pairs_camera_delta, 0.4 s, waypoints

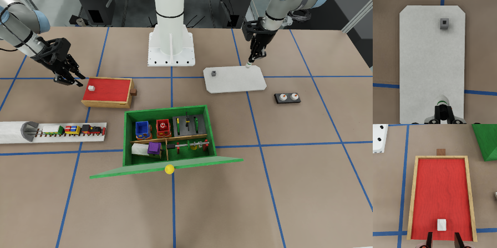R -465 -191 720, 29 40 87, -1 91 -41, 37. L 323 -321 808, -4 41 91, -11 -91 41, 14. Camera 707, 5 -42 -91

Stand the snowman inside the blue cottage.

R: position x=+0 y=+0 z=+0 grip=+1 | L: position x=-128 y=+60 z=-94 rotation rx=+0.0 ry=-0.2 rz=+0.0 grip=-14
